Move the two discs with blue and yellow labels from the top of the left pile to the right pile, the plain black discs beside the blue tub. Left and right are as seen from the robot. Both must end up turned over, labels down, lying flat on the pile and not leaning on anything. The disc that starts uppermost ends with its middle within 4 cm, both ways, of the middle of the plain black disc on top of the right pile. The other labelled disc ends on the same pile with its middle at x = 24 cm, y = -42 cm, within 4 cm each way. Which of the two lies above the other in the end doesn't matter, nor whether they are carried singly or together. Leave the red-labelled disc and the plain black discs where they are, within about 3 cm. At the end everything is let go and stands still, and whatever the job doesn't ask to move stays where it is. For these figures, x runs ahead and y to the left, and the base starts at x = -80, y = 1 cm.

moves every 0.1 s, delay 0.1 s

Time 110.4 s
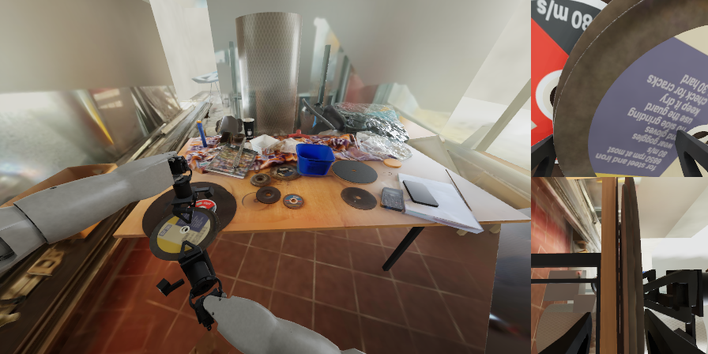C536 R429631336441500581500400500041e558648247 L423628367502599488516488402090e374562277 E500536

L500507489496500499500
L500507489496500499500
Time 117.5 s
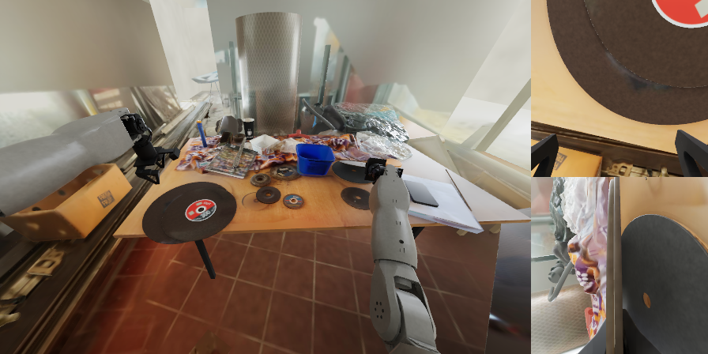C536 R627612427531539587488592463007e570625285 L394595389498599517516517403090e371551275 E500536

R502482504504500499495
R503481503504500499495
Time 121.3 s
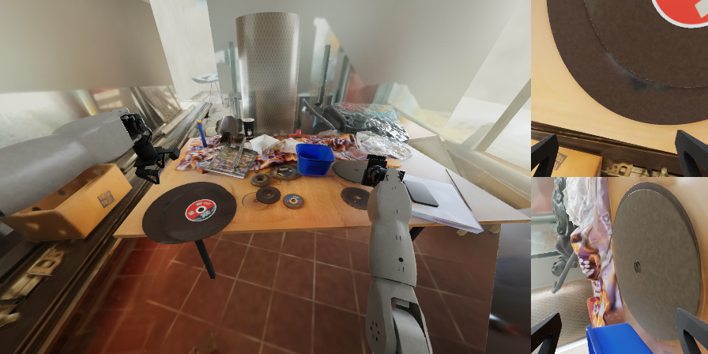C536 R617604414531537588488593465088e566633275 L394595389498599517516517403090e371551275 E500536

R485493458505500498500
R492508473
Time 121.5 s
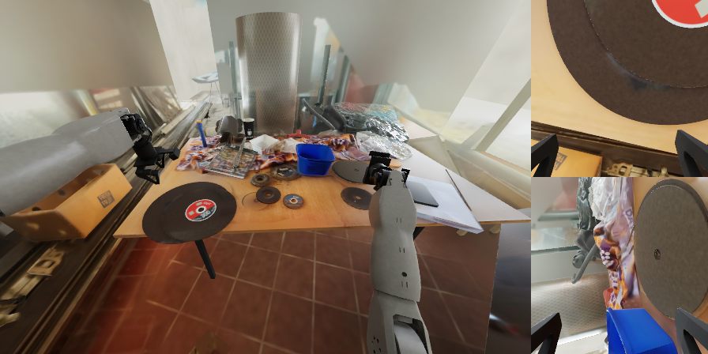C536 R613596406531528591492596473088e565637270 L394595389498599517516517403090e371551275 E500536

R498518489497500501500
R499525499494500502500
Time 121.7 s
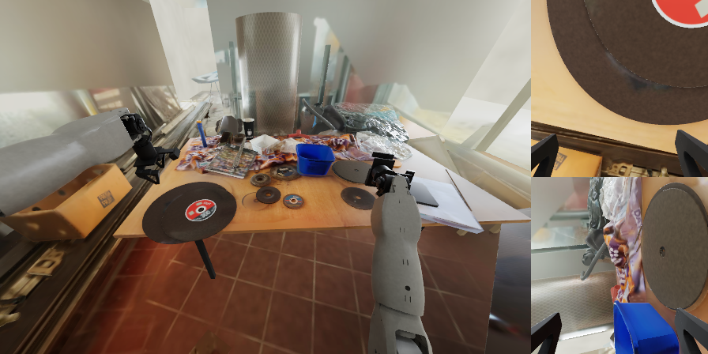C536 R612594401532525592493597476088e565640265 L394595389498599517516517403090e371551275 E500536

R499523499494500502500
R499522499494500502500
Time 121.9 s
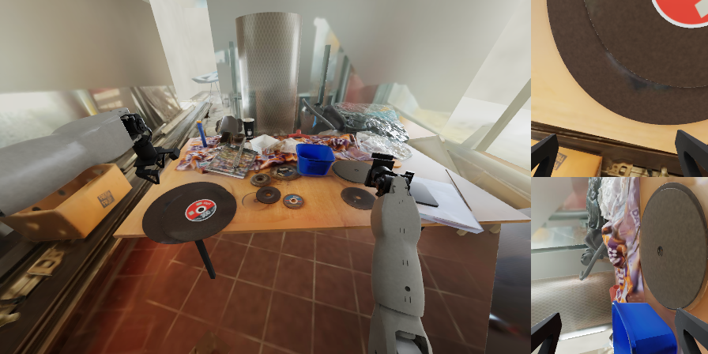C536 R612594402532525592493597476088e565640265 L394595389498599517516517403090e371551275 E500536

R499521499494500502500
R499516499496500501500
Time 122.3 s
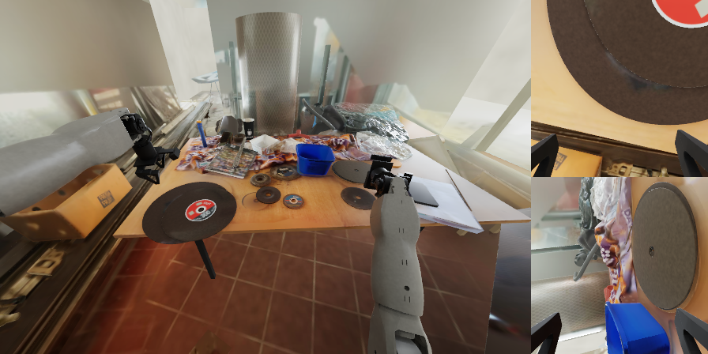C536 R612597402531528591492596473088e564640265 L394595389498599517516517403090e371551275 E500536

R500505499
R500503500
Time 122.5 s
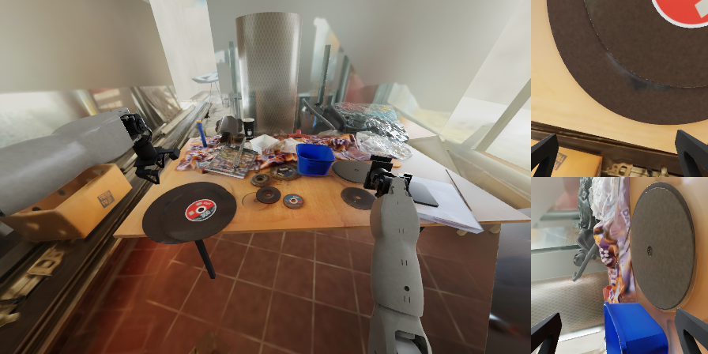C536 R611598402531529590491596472088e564640265 L394595389498599517516517403090e371551275 E500536

hold
hold
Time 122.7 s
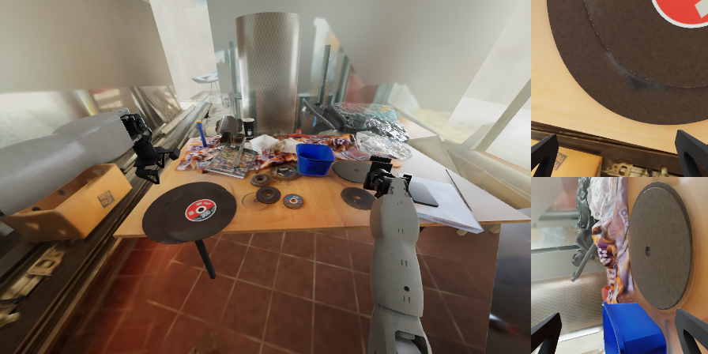C536 R611599402531529590491596472088e564640265 L394595389498599517516517403090e371551275 E500536

hold
hold
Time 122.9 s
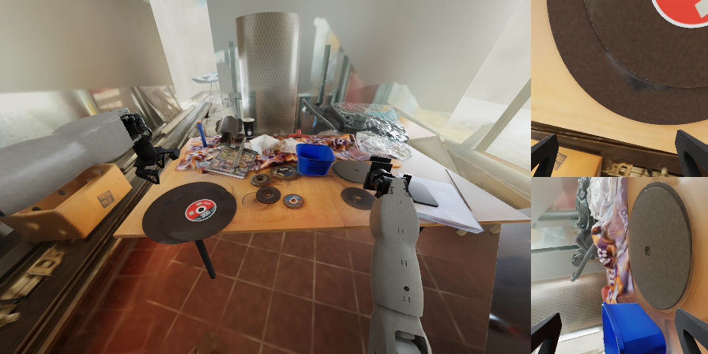C536 R611599402531529590491596472088e564640265 L394595389498599517516517403090e371551275 E500536

hold
hold
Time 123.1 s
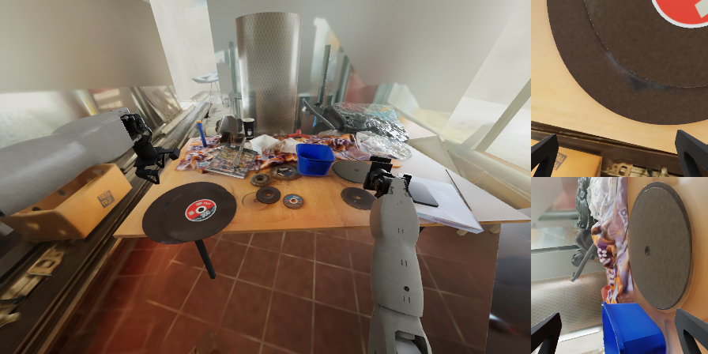C536 R611599402531529590491596472088e564640265 L394595389498599517516517403090e371551275 E500536

hold
hold
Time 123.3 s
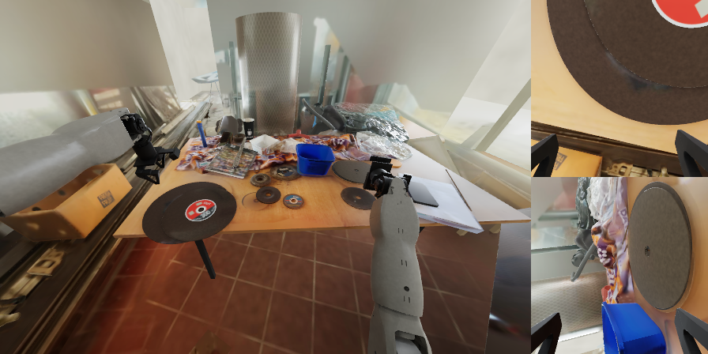C536 R611599402531529590491596472088e564640265 L394595389498599517516517403090e371551275 E500536

hold
hold
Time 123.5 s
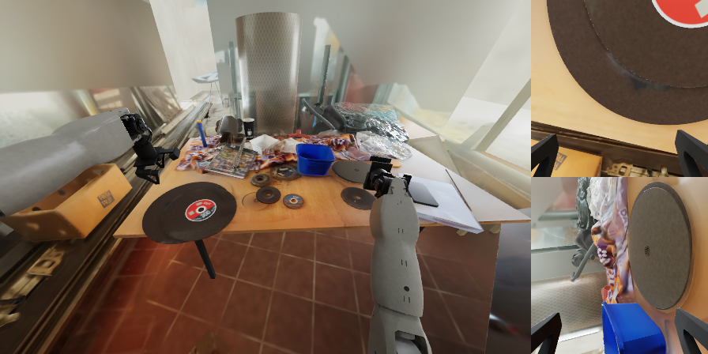C536 R611599402531529590491596472088e564640265 L394595389498599517516517403090e371551275 E500536

hold
hold
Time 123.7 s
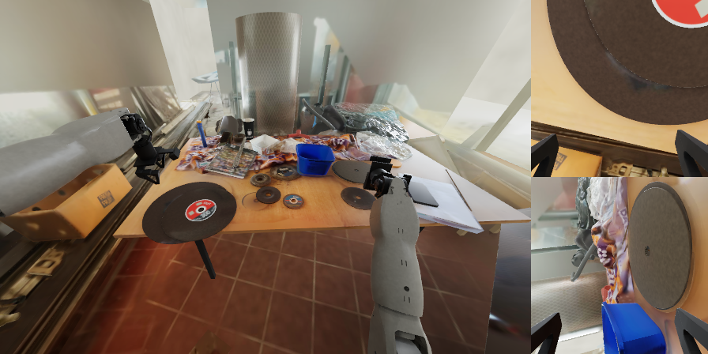C536 R611599402531529590491596472088e564640265 L394595389498599517516517403090e371551275 E500536

hold
hold
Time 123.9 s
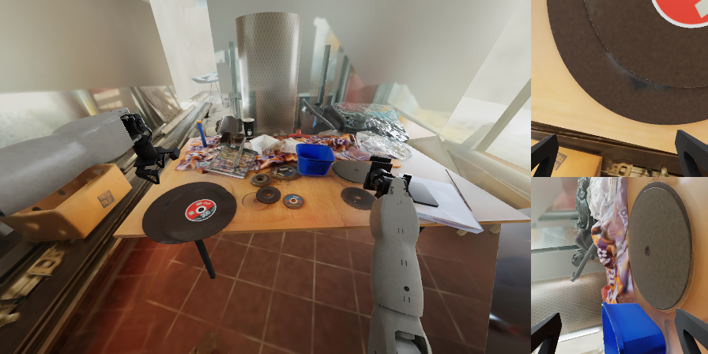C536 R611599402531529590491596472088e564640265 L394595389498599517516517403090e371551275 E500536

done
